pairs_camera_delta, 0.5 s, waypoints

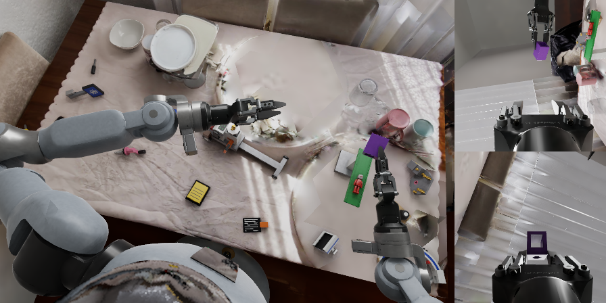R 376 2 728, -4 -98 20, -33 -17 -93, 34. L 127 -103 717, 99 -10 8, -6 23 97, 53. Camera 1011, 0 -35 -94

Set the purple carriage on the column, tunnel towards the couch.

R: position x=-75 y=-43 z=-25 rotation rx=+9.8 ry=-14.1 rz=+3.8 grip=-34 | L: position x=+49 y=-4 z=-27 rotation rx=+14.5 ry=-1.3 rz=+8.4 grip=-1
